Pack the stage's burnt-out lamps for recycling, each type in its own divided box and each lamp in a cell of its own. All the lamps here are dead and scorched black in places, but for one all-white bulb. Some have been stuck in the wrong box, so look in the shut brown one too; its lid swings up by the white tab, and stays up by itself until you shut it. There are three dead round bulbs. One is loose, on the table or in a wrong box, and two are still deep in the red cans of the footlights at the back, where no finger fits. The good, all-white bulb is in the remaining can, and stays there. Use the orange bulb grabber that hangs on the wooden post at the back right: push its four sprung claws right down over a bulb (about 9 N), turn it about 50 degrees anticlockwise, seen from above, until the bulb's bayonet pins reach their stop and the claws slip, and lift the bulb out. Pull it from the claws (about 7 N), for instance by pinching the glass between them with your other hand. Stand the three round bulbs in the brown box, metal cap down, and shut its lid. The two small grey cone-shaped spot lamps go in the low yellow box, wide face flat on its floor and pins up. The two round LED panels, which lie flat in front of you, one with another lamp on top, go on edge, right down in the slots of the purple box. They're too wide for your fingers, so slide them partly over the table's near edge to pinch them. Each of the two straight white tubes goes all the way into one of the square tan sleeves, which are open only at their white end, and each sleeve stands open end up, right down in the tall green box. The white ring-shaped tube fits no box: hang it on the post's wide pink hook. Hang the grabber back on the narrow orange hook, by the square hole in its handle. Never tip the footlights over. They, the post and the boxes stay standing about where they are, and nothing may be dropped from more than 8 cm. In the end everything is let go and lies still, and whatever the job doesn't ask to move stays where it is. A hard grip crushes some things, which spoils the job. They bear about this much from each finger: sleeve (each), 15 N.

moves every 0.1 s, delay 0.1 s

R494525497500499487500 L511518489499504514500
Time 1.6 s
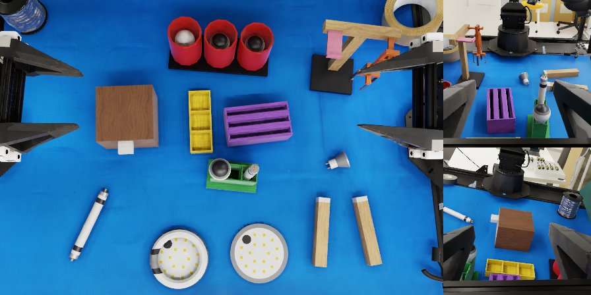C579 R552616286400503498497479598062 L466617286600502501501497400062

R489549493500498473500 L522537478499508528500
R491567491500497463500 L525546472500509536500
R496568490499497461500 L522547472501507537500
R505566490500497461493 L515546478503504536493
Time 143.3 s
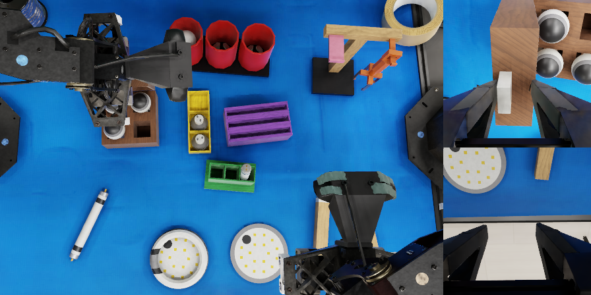C579 R546644233499600499600501501039 L470652303498594535507535406025

L501508471523501501500
L501515472523501502505
L501518473523501502505
L502522476523501502507
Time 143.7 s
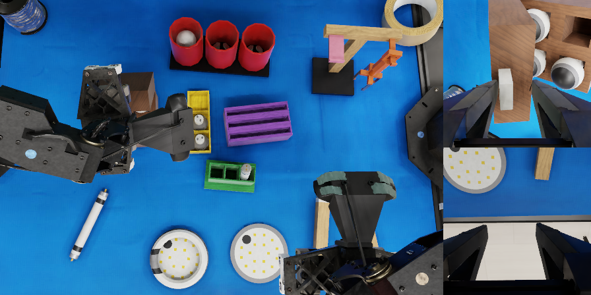C579 R546644233499600499600501501039 L470656293497582558506558419029

L502523478522501502505
L502522483520501501506
L503518486517501499500
L504512490513500499500
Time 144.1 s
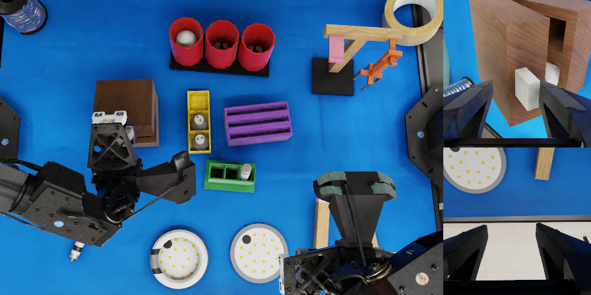C579 R546644233499600499600501501039 L470665286495566575503575434035

L505509492510500498500
L505508494508500498500
L504507493507501498500
L504504494505501498500
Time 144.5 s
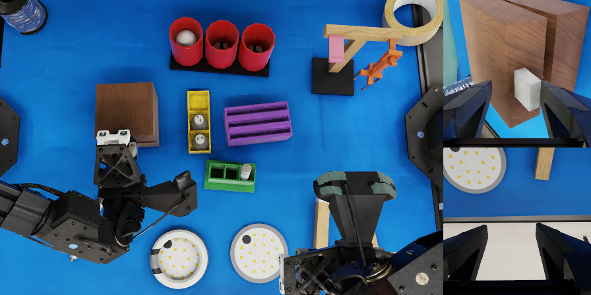C579 R546644233499600499600501501039 L470669284494559580502581441036

L504503495505500498500
L504503495504500497500
L504503495504500497500
L504504494505501498500
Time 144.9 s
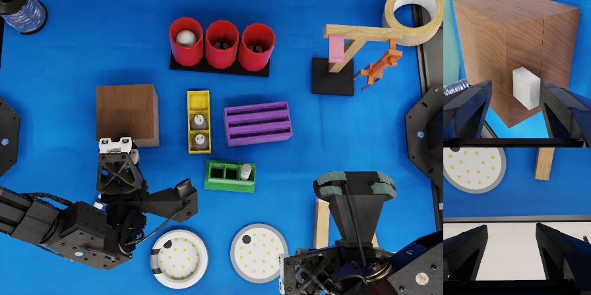C579 R546644233499600499600501501039 L470672283494556582502583444036

L504503495504501498500
L504500496503500498500
L504498497502500497500
L504497498501500497500
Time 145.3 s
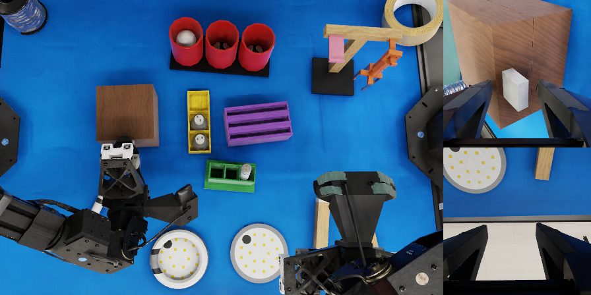C579 R546644233499600499600501501039 L470673283494554584501584446036

L503497498501500497500
L503497498
L503497498
L502498498
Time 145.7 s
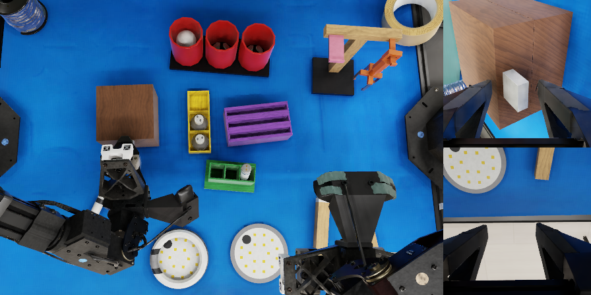C579 R546644233499600499600501501039 L471673282495554584503584446036

hold
hold
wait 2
L504495489499501498500
L508490478498503497500
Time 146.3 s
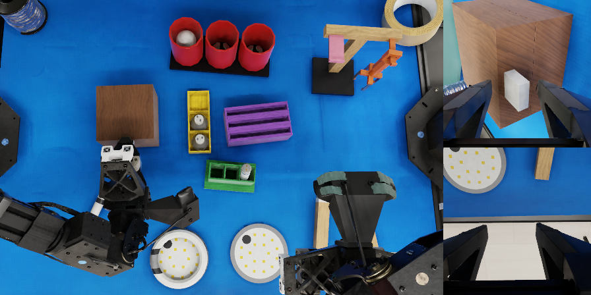C579 R546644233499600499600501501039 L472671280497554584504584446036

L499473468495502486500
L489458463491500476500
R486508497 L484451467484499465500
R472514496500501500500 L480455475479500461500
